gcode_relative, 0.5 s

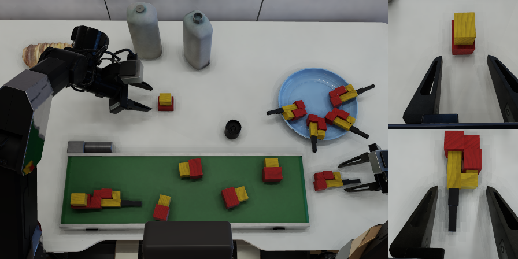R 206 -365 22, -10 78 -62, 99 12 -1, 52. L 388 101 46, 0 -77 -64, -100 0 0, 51. Camera 1 2 865, 35 -2 -94, 0 -100 2

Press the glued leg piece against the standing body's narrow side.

T1 G91 G1 X-1.2 Y10.1 Z-7.4
T2 G91 G1 X0.0 Y0.0 Z0.0 A0.0 B0.0 C0.0 S51.6
